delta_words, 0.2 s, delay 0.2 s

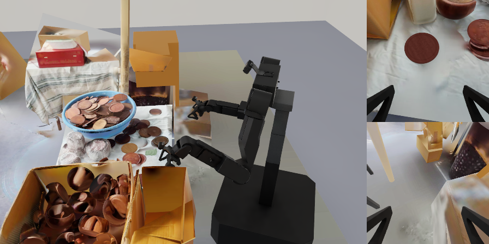R 58 1345 2092, -75 54 37, 35 -15 92, 99. L -104 1160 1315, -70 71 -11, -16 0 99, 99. Base. Camera 1229, 0 56 83, 100 0 0

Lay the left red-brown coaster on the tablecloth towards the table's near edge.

R right 0 tipaway 0 L right 0 tipaway 0 B520500484
